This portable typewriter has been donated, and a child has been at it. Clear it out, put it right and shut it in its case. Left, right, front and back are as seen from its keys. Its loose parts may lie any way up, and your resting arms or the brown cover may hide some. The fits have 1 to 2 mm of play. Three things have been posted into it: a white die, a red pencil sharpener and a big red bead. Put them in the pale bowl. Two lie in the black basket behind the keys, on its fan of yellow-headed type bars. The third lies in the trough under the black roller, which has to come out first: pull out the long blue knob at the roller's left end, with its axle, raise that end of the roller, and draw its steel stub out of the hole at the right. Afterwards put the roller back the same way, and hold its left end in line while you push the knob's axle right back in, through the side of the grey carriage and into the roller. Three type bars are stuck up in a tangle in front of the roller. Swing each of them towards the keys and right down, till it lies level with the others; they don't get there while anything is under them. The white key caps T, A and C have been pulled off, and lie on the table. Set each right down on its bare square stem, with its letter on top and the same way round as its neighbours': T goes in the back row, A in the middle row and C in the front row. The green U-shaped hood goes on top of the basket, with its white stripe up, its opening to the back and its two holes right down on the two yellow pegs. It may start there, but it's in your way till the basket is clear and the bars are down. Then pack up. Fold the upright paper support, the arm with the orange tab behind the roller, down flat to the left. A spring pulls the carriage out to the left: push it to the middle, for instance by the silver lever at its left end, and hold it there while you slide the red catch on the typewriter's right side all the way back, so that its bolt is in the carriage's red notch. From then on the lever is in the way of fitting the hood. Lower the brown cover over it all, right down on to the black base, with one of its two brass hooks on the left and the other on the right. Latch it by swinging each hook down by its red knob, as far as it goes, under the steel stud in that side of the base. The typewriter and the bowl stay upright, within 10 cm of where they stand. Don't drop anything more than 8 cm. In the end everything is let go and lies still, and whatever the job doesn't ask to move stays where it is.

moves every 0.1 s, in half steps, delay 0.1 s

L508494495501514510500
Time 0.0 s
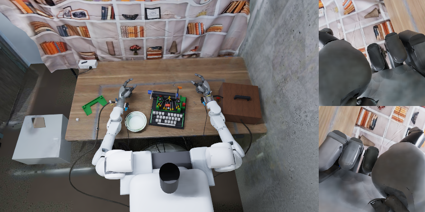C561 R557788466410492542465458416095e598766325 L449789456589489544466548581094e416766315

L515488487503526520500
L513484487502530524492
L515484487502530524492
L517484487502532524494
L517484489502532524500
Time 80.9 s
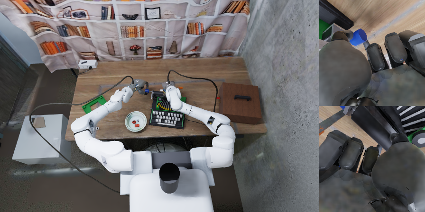C561 R506804447507600498487499401026e581750361 L469804451524597502495499600024e397728343

L504500498
L506500498
L506500498
L506500496
L506500496
L510500495
L514500495
L520500495
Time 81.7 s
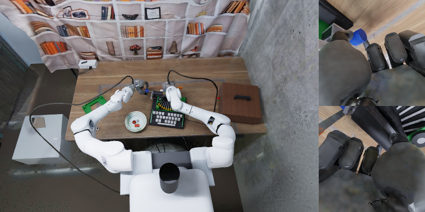C561 R506804446507600498487499401026e581750361 L469804451524597502495499600024e397728343

L524500494
L529498492
L533498490
L537498490
L500500500500500500500
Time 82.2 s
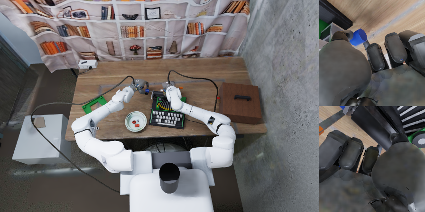C561 R506805447507600498487499401026e581750361 L470804452523597503493499600024e397728343

L500500500
R496498500
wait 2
L504500496
L506500494
L506500494
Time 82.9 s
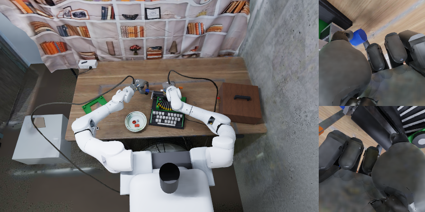C561 R506805447507600498487499401026e581750361 L469804452523597503493499600024e397728343

L506502494
L508504497
L508504499
L508504499
L508504499
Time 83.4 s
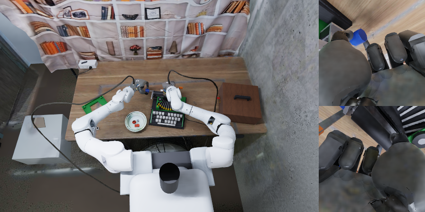C561 R506805447507600498487499401026e581750361 L469804452523597503493498600024e397728343

L508502499
L508500501
L508498499
L508496499
L506496496
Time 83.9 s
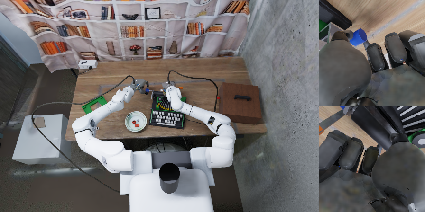C561 R506805447507600498487499401026e581750361 L470804453522597503493499600024e397729344

L506494494
L506494494
L506496494
L507500492
L507500492
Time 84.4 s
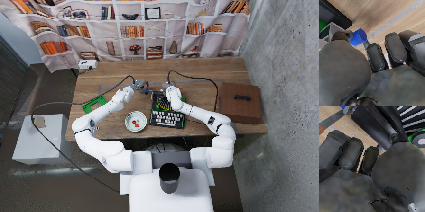C561 R506805447507600498487499401026e581750361 L469804452522597503493498600024e397728343

L508502495
L508502497
L508502499
L508502499
L508502497
L508502497
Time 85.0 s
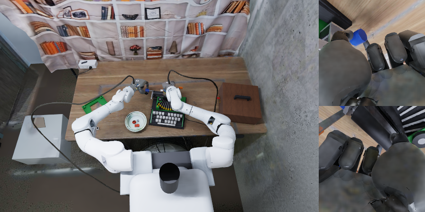C561 R506804447507600498487499401026e581750361 L469804452522597503493498600024e397728343

L508502497
L508502497
L508502497
L508502497
L508502497
L508502497
L508502497
L508500497
L506500496
L504500496
L510500495
L516500495
L516500495
L521500493
L527498492
L527498492
L533498490
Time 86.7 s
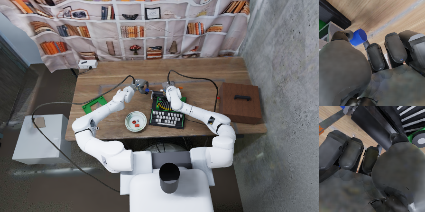C561 R506804447507600498487499401026e581750361 L469804453522598503491498600024e398729344

L537498488
L537498488
L543498487500506498500
L547498485500506496500
L500500500500500500500
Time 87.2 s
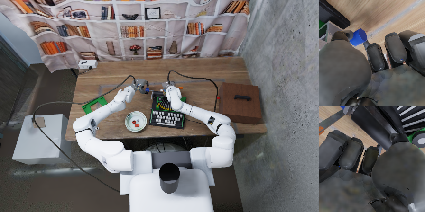C561 R506804447507600498487499401026e581750361 L470804453520598504489498599024e398729344

L500500500
L504500498
L506500498
L506500498
L500500498
L492500499
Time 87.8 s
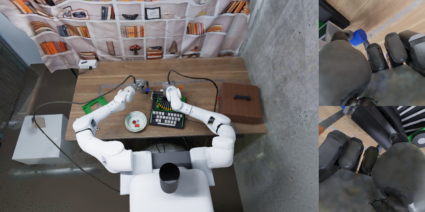C561 R506804447507600498487499401026e581750361 L469804454520598504490498599024e398729344

L488500499
L484500499
R502502500 L486502495500506496500
R502502500500504500500 L485504491500510494500
L484506493498506498500
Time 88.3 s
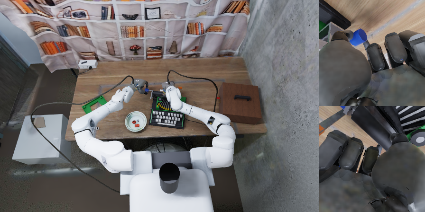C561 R505804446506600499487499401026e581750361 L468804452524597503495498600024e397728343

R504502500 L486508493498506498500
R506504500 L489508491498510496500
R506504500 L486506493500506496500
R504504498 L484506499
R504502498 L488506499
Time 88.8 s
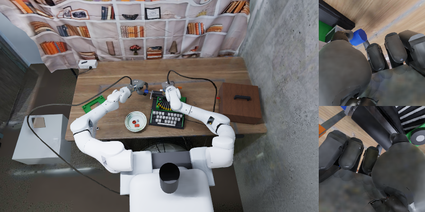C561 R505804447506600499486499401026e581750361 L468804450527596501501498600024e396728342

L490504501
L490504501
L488504501
L490504501
L494502502
hold
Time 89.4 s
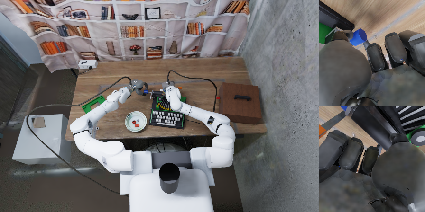C561 R505804446506600498486499401026e581750361 L467805450527596501501498600024e396728342

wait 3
L498500502
hold
L498500502
L504500500
L508500501
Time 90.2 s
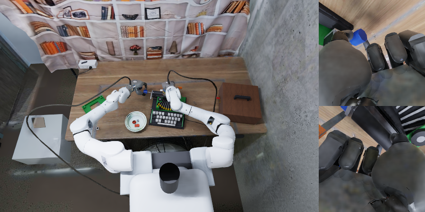C561 R505804446506600498486499401026e581750361 L466805451526596501500498600024e396728342

L514500499
L518498497
L516500495
L516500495
L518500495
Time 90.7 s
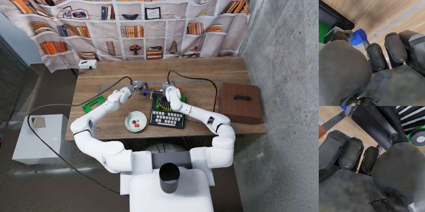C561 R505804446507600498486499401026e581750361 L468805451526596502500498600024e396728342

L516500495
Re501490508 L516500495
Re503490508 L516502497
L516502497
L516502495
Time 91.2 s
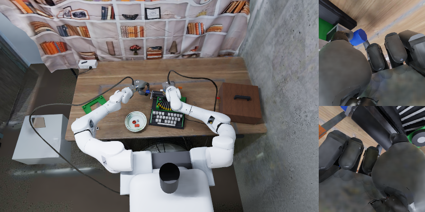C561 R506804447507600498486499401026e581749362 L471805450526596502500498600024e397729343

L518500495
L518500495
L522500496
L524500496
L516500497
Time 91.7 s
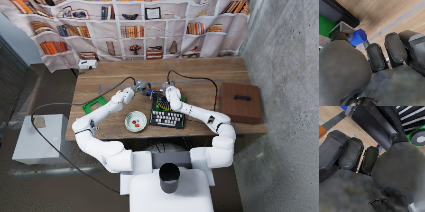C561 R505804446507600498486499401026e581749362 L474805450526596502500498600024e398729343

L510500497
L506500496
L504500496
L504500498
L504500498
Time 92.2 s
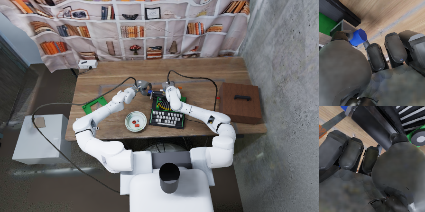C561 R505804446507600498486499401026e581749362 L475805450526596502500498600024e398729344

L504500498
L504500498
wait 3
L500500500
L496500500
L494500502
L492500501
R500500500500500500517 L492500501500500500518
R500500500500500500517 L492500501500500502518
R500500500500500500508 L492500501500500502509
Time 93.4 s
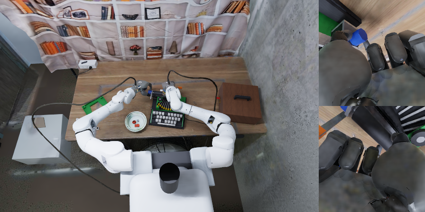C561 R505804446507600498486499401036e581749362 L475805449526596501501498600035e398729343

L494500504
L494500504
L494500504
L494500504
L494502502
L496502502
R502472500 L492474497
R502446500 L486448493500498502500
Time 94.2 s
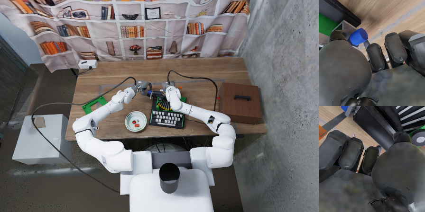C561 R506803445507600497486498401037e583748362 L474805449526597500501499600036e396728342

R520442497506500500500 L467456480502494504500
R539456487508502501500 L454480467502494506500
R546474479506502500500 L451502459500494506500
R546480475508502503500e555488482 L451508457498496506500
R556482472508502503500e562488474 L449512452497496508500
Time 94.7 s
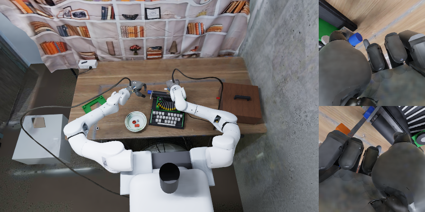C561 R515793443507600503484504401037e592745360 L463799442521598502496499600036e389723334

R560484466508502501500 L443512452499494508500
R556484466508502501496 L445512450499494508496
R558482470510502501500 L445514450499494508500
R560482470510502503500 L445512452497494508500
R560484468508502503500 L445512450497494508500
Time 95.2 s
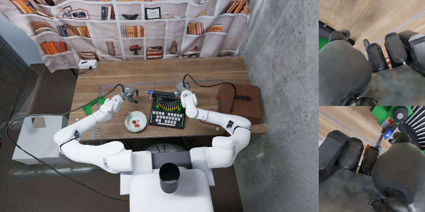C561 R532789436507599511481512402036e607742350 L448802430513599502491499600035e383718323

R560484468508504503500 L445512452499492508500
R560482470510504503500e548492437 L445514450497492508500
R560486468508502501500e547490435 L445514450497494508500
R560490466506504500500 L443512452497494508500
R560488468506504500500 L443512452497494508500
